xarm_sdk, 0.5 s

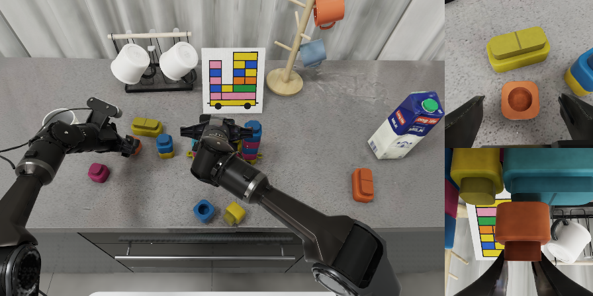R 422 9 158, 82 -4 -57, 4 100 -2, 24. L 429 261 80, 58 -26 -77, -41 -91 0, 65. Camera -3 5 697, 55 -1 -84, 0 -100 1
right.set_servo_cartesian([421.7, 9.2, 157.7, -178.1, 55.0, 179.2])
right.set_gripper_position(210)
left.set_servo_cartesian([428.8, 260.5, 80.4, 179.9, -39.5, -24.4])
left.set_gripper_position(560)

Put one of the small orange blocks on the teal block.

right.set_servo_cartesian([421.7, 12.5, 150.1, -180.4, 54.6, 178.1])
right.set_gripper_position(0)
left.set_servo_cartesian([428.7, 260.5, 80.3, 180.0, -39.5, -24.4])
left.set_gripper_position(550)
